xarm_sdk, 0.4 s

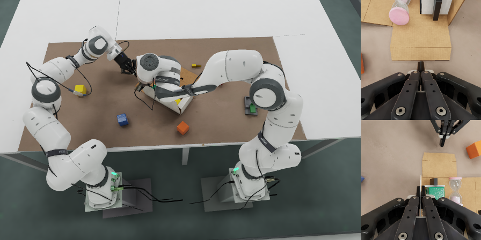R 432 151 174, 35 23 -91, 79 -59 16, 4. L 607 223 28, -41 -57 -71, -81 59 0, 1. Camera -234 -6 1111, 43 -3 -90, -5 -100 1
right.set_servo_cartesian([432.2, 151.3, 174.1, 170.0, -23.2, 57.5])
right.set_gripper_position(37)
left.set_servo_cartesian([606.7, 223.5, 27.9, -179.8, -44.9, -126.3])
left.set_gripper_position(6)

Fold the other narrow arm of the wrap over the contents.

right.set_servo_cartesian([433.0, 150.3, 173.8, 169.6, -23.7, 58.0])
right.set_gripper_position(1)
left.set_servo_cartesian([606.6, 223.3, 27.9, -179.8, -45.0, -126.2])
left.set_gripper_position(1)
